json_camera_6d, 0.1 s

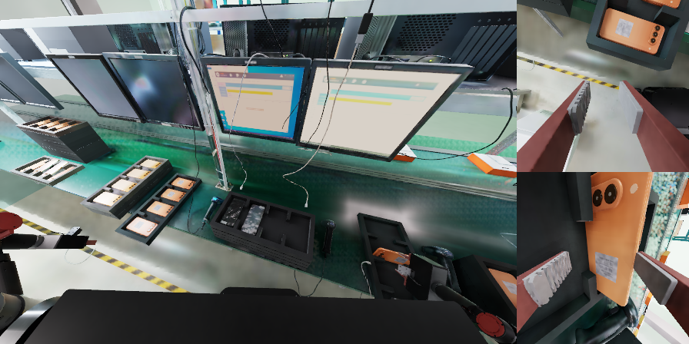R 622 398 630, 21 10 97, 22 -97 5, 66. L -731 304 621, 1 45 89, 100 -1 0, 30. Base. Head 0 41. Camera 789, -1 -73 -68
{"right": {"position": [0.622, 0.398, 0.630], "rotation": [-0.954, -0.200, 0.222, 0.217, -0.975, 0.051], "gripper": 0.066}, "left": {"position": [-0.731, 0.304, 0.621], "rotation": [-0.003, -0.891, 0.454, 1.000, -0.006, -0.004], "gripper": 0.030}, "base": [0.000, 0.000, 0.000], "head": [0.000, 0.720]}

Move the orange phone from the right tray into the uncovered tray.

{"right": {"position": [0.618, 0.403, 0.623], "rotation": [-0.954, -0.200, 0.224, 0.222, -0.972, 0.074], "gripper": 0.066}, "left": {"position": [-0.732, 0.304, 0.621], "rotation": [-0.004, -0.891, 0.454, 1.000, -0.007, -0.004], "gripper": 0.030}, "base": [0.000, 0.000, 0.000], "head": [0.000, 0.719]}
